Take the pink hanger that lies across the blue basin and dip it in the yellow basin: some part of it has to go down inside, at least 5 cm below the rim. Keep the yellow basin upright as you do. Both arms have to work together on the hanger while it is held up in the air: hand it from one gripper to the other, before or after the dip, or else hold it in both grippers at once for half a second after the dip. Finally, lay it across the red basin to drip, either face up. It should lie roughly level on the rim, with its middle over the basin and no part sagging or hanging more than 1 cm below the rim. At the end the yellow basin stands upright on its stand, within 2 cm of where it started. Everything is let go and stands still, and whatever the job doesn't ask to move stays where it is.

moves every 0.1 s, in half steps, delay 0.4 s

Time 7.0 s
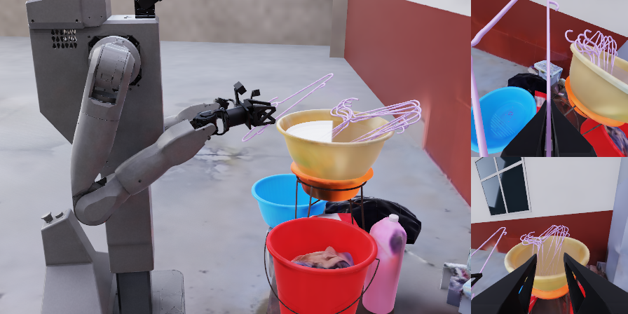C521 R528609662594480528530509405045e388679627 L536644739597524507513473405006e387680747 E500558

R507406525508496481500e584504509 L502406424506514467494
R507404527506496481500 L504406422507514465494
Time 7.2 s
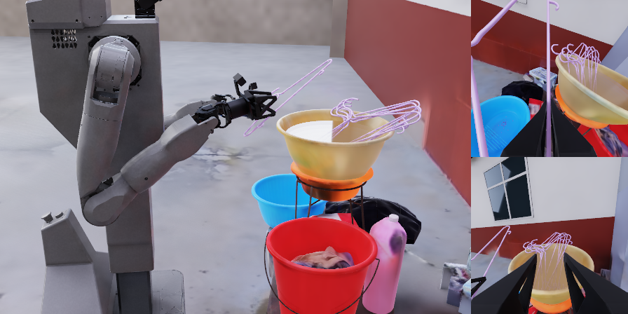C521 R529600665592473529532509406045e394680628 L536634732599514503507473404006e389680748 E500558

R507404523506496481500 L506412420507514463494
R507406527506496481500 L508418418507514463494
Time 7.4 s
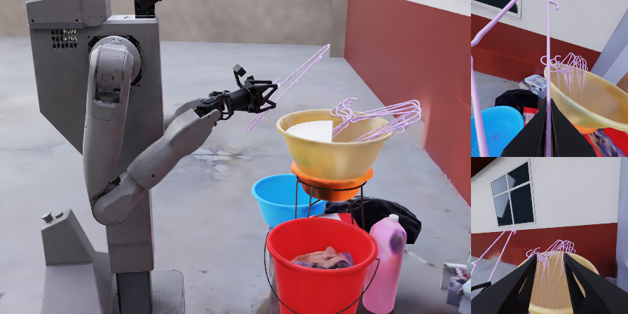C521 R529592667590467529534509406045e401680630 L535625725600504499500475403006e392680749 E500558

R507408527506496481500e591490518 L509424416508514465494
R504406529506496481500e593486512 L509422416508514465494
